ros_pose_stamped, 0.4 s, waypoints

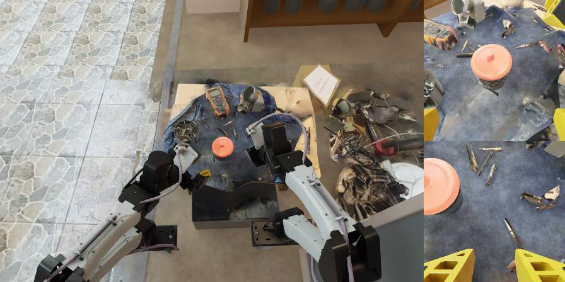R 264 -159 121, 58 17 -80, 42 -90 11, 33. L 215 50 138, 57 -66 -48, -76 -65 -1, 93. Camera -115 3 910, 47 -1 -89, -4 -100 -1
right_pose: {position: {x: 0.2639, y: -0.1588, z: 0.1209}, orientation: {x: -0.922, y: -0.222, z: -0.317, w: 0.016}}
right_gripper: {position: 0.0327}
left_pose: {position: {x: 0.2154, y: 0.0499, z: 0.1380}, orientation: {x: 0.779, y: -0.363, z: 0.466, w: 0.210}}
left_gripper: {position: 0.0930}

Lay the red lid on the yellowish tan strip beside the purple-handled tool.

right_pose: {position: {x: 0.2606, y: -0.1076, z: 0.1319}, orientation: {x: -0.917, y: -0.265, z: -0.298, w: 0.025}}
right_gripper: {position: 0.0384}
left_pose: {position: {x: 0.2152, y: 0.0497, z: 0.1380}, orientation: {x: 0.779, y: -0.361, z: 0.467, w: 0.210}}
left_gripper: {position: 0.0940}
